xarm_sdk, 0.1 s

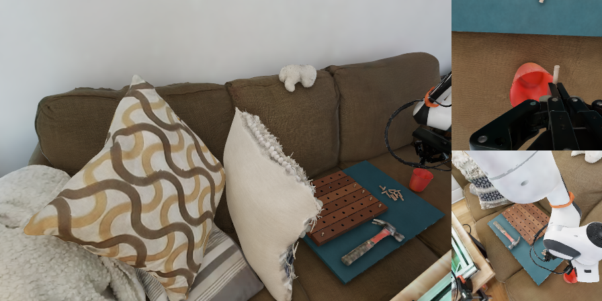R 451 -446 156, 2 -2 -100, 99 11 2, 4. Camera 1 733 880, 70 -37 -60, -43 -90 5
arm.set_servo_cartesian([451.2, -446.1, 155.9, 179.0, 1.2, 96.2])
arm.set_gripper_position(38)

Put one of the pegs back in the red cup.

arm.set_servo_cartesian([442.3, -470.3, 158.2, 179.9, -0.1, 91.3])
arm.set_gripper_position(3)
